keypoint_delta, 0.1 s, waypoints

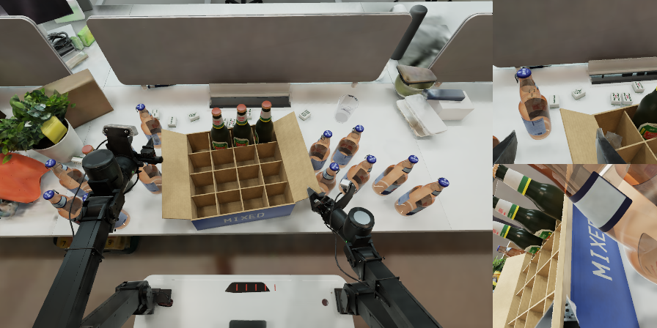R 198 742 313, -49 24 84, 56 82 9, 4. L -298 600 409, 9 31 95, 100 0 -9, 55. Camera 896, 0 87 48, 100 0 0

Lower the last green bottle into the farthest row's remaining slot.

R500499500503505501497498500 L459502476496509501487509496
